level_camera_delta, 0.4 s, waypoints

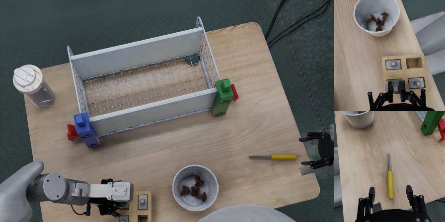R 389 1122 252, -78 63 1, 1 0 100, 59. L -120 1098 119, 58 82 0, 0 0 -100, 12. Camera 1217, 0 95 31, 100 0 0

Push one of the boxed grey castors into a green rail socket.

R501500500500501501501 L557451517500498464488
